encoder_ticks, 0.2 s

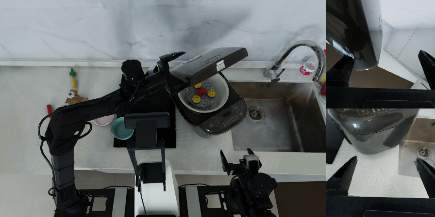R joints 1 -1 0 6 2 -1, 130 -324 387, 90 5 -42, 6 -100 2, 101. L joints -54 111 -95 -24 -12 -110, 376 -122 604, 41 -91 2, 52 26 81, 101. Camera 20 -43 1116, 39 0 -92, -3 -100 -1
2064,2039,2045,2119,2066,2039,101,1434,3306,966,1770,1909,794,101

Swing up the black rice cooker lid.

2064,2039,2045,2119,2066,2039,101,1489,3309,905,1759,1895,725,101
